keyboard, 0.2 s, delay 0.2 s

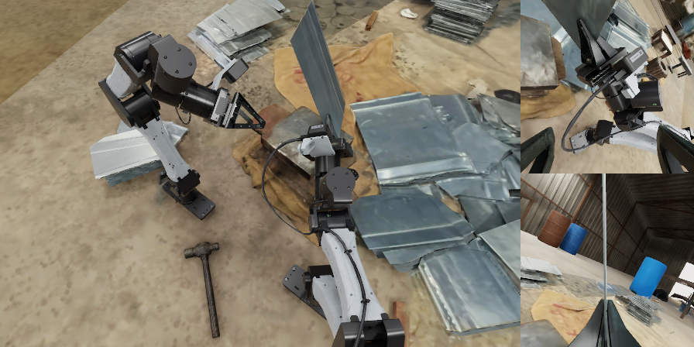R 160 485 488, 5 -36 93, 85 -48 -23, 2. L -16 421 417, 89 46 -4, 31 -66 -68, 79. Camera 886, 0 82 57, 100 0 0

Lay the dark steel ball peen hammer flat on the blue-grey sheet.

R> a7 r1 s1 i1 q2 j8 x2 L> a10 f18 s17 i4 e7 x6
